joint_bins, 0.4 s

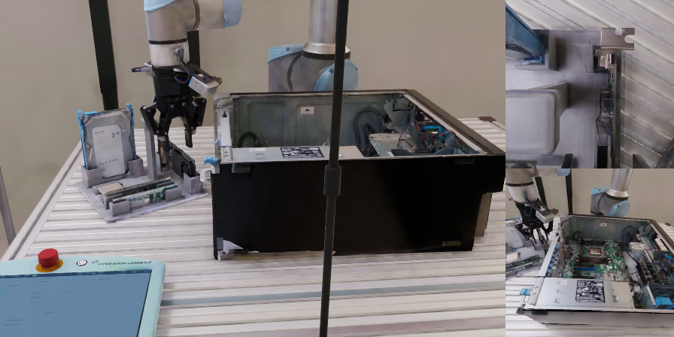R joints 28 -90 128 -129 -87 -90, 312 -297 92, 4 2 -100, -45 89 0, 49. Camera 1336 -261 463, -92 11 -39, 12 99 -1

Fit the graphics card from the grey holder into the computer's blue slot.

128 134 131 120 128 128 87
